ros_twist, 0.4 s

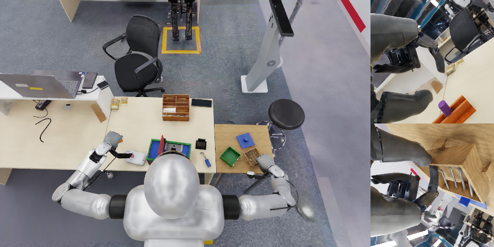R 344 -528 32, 27 -16 -95, 87 46 17, 2, tips 41 134 91, 40 141 113, 15 109 55, -1 115 59, -24 114 57. L 429 384 166, 36 26 -90, -86 47 -21, 35, tips 42 -119 94, 44 -151 129, 17 -105 64, 1 -110 63, -23 -110 63. Camera -118 -38 1402, 48 0 -88, 1 -100 0

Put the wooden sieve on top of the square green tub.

right_twist: {linear: {x: 0.003, y: 0.017, z: 0.091}, angular: {x: 0.01, y: -0.01, z: 0.07}}
right_gripper: {position: 0.000}
right_thumb: {thumb_x: 0.000, thumb_y: 0.000, thumb_z: 0.000}
right_index: {index_x: 0.000, index_y: 0.000, index_z: 0.000}
right_middle: {middle_x: 0.000, middle_y: 0.000, middle_z: 0.000}
right_ring: {ring_x: 0.000, ring_y: 0.000, ring_z: 0.000}
right_little: {little_x: 0.000, little_y: 0.000, little_z: 0.000}
left_twist: {linear: {x: 0.000, y: 0.000, z: 0.000}, angular: {x: 0.00, y: 0.00, z: 0.00}}
left_gripper: {position: 0.040}
left_thumb: {thumb_x: 0.000, thumb_y: 0.000, thumb_z: 0.000}
left_index: {index_x: 0.000, index_y: 0.000, index_z: 0.000}
left_middle: {middle_x: 0.000, middle_y: 0.000, middle_z: 0.000}
left_ring: {ring_x: 0.000, ring_y: 0.000, ring_z: 0.000}
left_little: {little_x: 0.000, little_y: 0.000, little_z: 0.000}
